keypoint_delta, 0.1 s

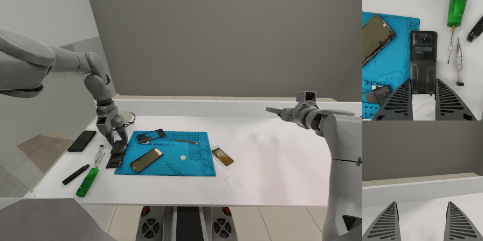R 510 405 639, 18 43 89, 98 0 -20, 119. L -326 545 546, 0 100 0, -100 0 -8, 59. Base. Camera 581, 0 59 81, 100 0 0

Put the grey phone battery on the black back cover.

R500500500500500500500500500 L499503500505501499495501499 B500500500
